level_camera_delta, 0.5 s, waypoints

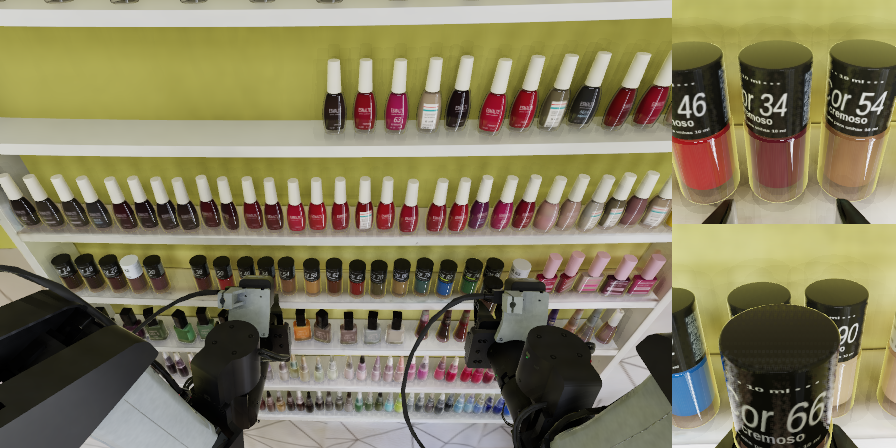R 222 463 366, 3 17 98, 100 0 -3, 28. L -120 475 387, 2 16 99, 100 1 -3, 33. Camera 505, -1 63 77, 100 1 0

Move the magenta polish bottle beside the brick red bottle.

R500500500500500500490 L501505547499500501499
